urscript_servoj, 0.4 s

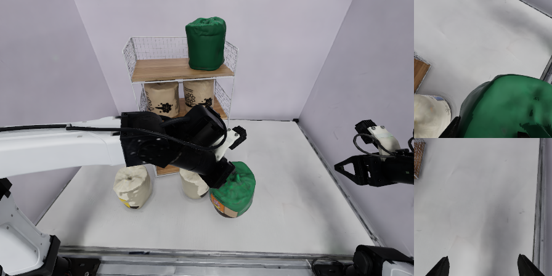R joints -4 40 56 -63 -12 -12, 205 -379 250, 68 16 -72, 22 -98 0, 66. L joints -70 100 93 -40 -5 -14, 189 -47 237, 33 -60 -73, -82 -56 8, 46. Camera -87 6 590, 76 0 -66, 2 -100 2
servoj([-0.0711, 0.7032, 0.9825, -1.0928, -0.2181, -0.2069]) # right
rq_move(77) # right
servoj([-1.2182, 1.7537, 1.6225, -0.6915, -0.0911, -0.2499]) # left
rq_move(129) # left

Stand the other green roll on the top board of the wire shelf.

rq_move(76) # right
servoj([-1.2614, 1.5808, 1.7693, -0.9382, -0.3430, -0.3058]) # left
rq_move(140) # left
